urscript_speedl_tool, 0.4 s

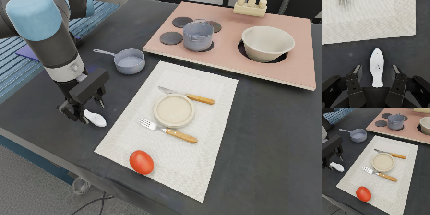R -225 416 314, 0 100 0, -52 0 -85, 55. Camera 466, -4 79 61, 100 5 0

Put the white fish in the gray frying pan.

speedl(in_tool([-0.002, 0.000, 0.042, 0.00, 0.00, 0.00]), a=5)
rq_move(106)
